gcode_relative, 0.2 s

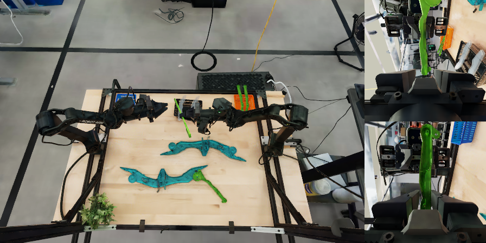R 105 13 214, 0 99 -11, 8 -11 -99, 16. L 149 93 217, 30 -95 -8, 3 9 -100, 34. Camera -299 12 1035, 42 0 -91, 1 -100 1

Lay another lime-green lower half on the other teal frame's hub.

T1 G91 G1 X-6.5 Y-8.2 Z-2.4 A-3.1 B-2.8 C2.3 S0.0
T2 G91 G1 X-1.0 Y1.5 Z0.6 A0.2 B-0.2 C-0.1 S34.4
